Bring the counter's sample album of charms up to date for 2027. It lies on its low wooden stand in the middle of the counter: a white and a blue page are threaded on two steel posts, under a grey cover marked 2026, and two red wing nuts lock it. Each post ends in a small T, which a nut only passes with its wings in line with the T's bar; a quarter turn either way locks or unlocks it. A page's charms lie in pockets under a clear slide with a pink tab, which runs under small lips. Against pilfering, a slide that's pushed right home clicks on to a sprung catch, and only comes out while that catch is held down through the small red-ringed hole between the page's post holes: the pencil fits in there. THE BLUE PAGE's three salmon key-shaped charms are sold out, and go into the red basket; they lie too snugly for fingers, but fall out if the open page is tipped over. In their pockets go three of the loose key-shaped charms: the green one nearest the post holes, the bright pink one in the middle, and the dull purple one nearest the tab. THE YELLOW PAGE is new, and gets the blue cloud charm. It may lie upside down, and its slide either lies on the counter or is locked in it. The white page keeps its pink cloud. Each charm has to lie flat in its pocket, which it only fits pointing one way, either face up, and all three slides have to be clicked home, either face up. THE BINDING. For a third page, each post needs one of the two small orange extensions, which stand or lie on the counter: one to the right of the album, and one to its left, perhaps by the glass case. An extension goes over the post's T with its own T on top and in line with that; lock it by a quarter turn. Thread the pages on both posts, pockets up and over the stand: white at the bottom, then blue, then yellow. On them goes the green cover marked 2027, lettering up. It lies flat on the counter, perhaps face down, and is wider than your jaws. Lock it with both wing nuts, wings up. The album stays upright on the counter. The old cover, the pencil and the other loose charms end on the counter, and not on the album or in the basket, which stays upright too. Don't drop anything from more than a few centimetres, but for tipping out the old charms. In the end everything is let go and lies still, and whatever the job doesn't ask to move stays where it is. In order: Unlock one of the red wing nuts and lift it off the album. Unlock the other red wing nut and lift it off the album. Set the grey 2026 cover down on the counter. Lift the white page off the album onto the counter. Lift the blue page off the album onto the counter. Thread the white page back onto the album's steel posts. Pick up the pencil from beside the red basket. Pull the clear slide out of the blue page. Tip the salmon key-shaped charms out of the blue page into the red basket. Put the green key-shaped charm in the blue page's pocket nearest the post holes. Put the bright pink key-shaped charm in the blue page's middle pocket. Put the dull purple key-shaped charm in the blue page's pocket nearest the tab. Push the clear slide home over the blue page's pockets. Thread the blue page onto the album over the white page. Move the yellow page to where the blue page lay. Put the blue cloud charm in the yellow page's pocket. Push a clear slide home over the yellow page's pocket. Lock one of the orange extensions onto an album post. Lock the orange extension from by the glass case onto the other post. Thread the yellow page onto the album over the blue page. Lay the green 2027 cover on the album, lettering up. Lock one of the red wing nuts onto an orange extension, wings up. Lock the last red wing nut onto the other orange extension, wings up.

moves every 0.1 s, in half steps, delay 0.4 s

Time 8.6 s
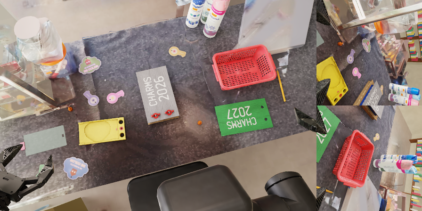C575 R619689307452556567581500559094e628702211 L416690271530548582594502465095e440708175

L615446586523544506500e492502591
L627440580525546508500e493496595
L635436572526546510500e495490598
L646434560528548513500e494482599
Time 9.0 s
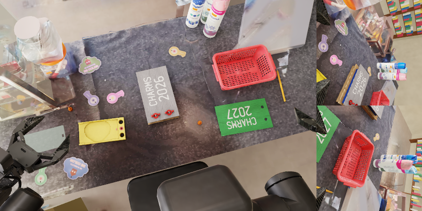C575 R619689307452556567581500559094e628702211 L434684289550538577581510442095e437710191

L651432547527550517500e494474599
L656434534526550519500e496464602
L658440520526550521500e496458600
L660450504525550525500e497450596
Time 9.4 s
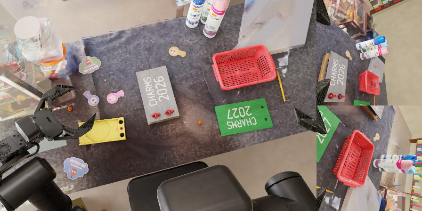C575 R619689307452556567581500559094e628702211 L460672304571530563557527423095e436709209

L657460491526550527500e500444593
L651472479526550529500e502438587
L640486472523546532500e501430582
L630502464523544534500e502426575
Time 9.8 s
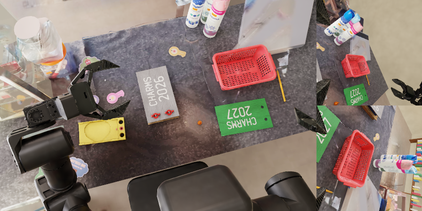C575 R619689307452556567581500559094e628702211 L491660310586532541523548415095e435702229

L619518459522544536500e504424567
L601536459520540538500e504420561
L584548461518536537500e504418552
L564560464517534539500e504418544
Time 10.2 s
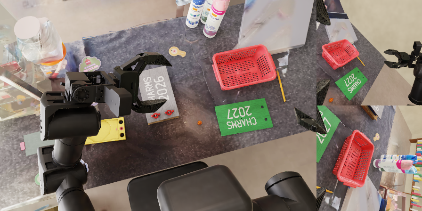C575 R619689307452556567581500559094e628702211 L521656305587545517482563424095e435690246

L544570470515532541500e505416538
L527574476513528540500e507418532
L510578484513524540500e506418526
L494578492511520540500e505420520
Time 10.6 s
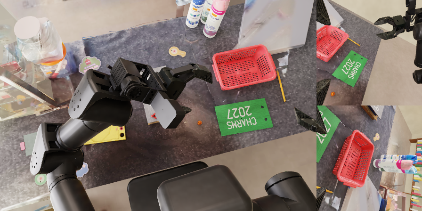C575 R619689307452556567581500559094e628702211 L540664297575566501447563443095e436674257

L475576500509516539500e505422514
L463572508508514537500e504426509
L454566513508512535500e503430505
L444558517507508532500e504434501
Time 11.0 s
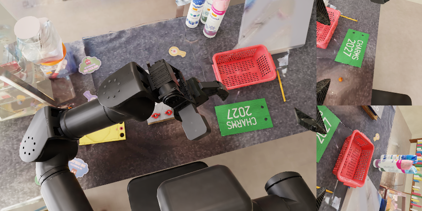C575 R619689307452556567581500559094e628702211 L545679292554584495421548462095e437658263

L440548520505506530500e502440499
L437542522506504528500e505444497
L439534522504502526500e503450495
L441526521503500523500e503456495
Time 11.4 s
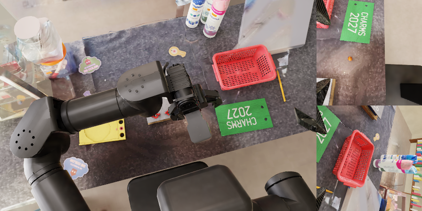C575 R619689307452556567581500559094e628702211 L537693293530595496408528472095e438644265

L446520520504500519500e501462494
L453514517503500515500e502468492
L459510515501500513500e501474494
L470506511502498509500e501482496
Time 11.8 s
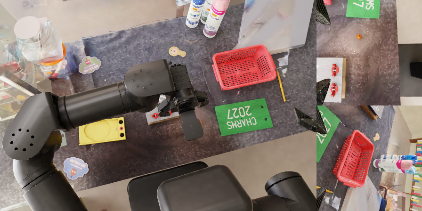C575 R619689307452556567581500559094e628702211 L525701297512599498404511476095e439633265

L484504506e500490498
L494502501e500496498
hold
hold
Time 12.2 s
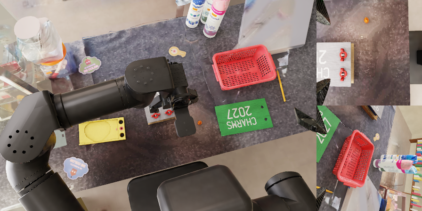C575 R619689307452556567581500559094e628702211 L516704301501600500403501476095e439627263

hold
hold
L500510500500500500460
L500518500500500500460
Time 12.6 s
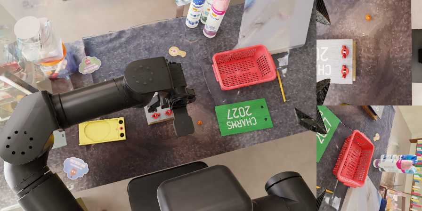C575 R619689307452556567581500559094e628702211 L515704301500600500403500475095e439626263

L500520500500500502460
L500518498498500501464
L502510500500500500481
L500504502500500500490
hold
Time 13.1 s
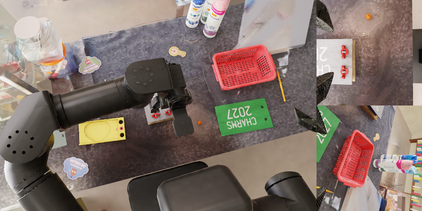C575 R619689307452556567581500559094e628702211 L514706301500600500403500475069e439627263

hold
hold
hold
hold
